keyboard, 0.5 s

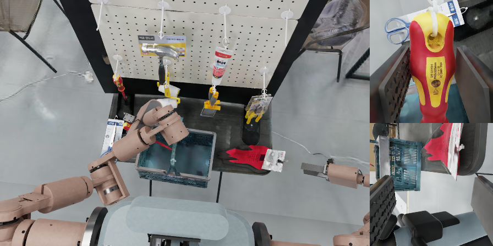R 490 1276 357, -83 45 33, 46 89 -3, 60. L -184 1167 481, -41 89 20, 40 -2 92, 32. Camera 1422, 1 92 40, 100 -1 0

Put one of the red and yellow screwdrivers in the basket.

L> d80 f69 s23 k1 q10 l20 x32
